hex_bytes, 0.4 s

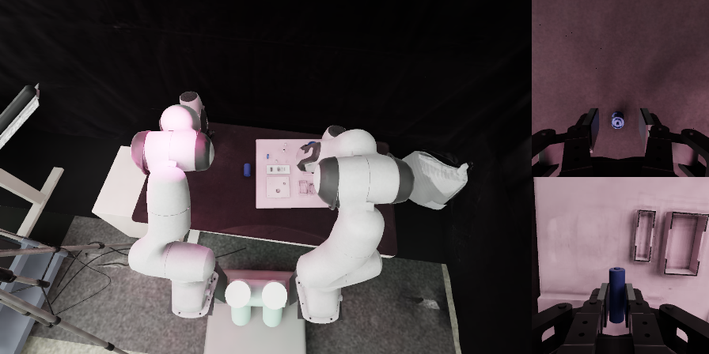R 267 1132 618, -2 100 1, -100 -2 -7, 13. L -292 1165 811, 0 100 2, 100 0 5, 36. Camera 1209, 2 88 47, 100 -2 0

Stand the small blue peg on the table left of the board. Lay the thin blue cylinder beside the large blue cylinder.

786A407CA80F7F4807FFF7F47E871D80C80394692D
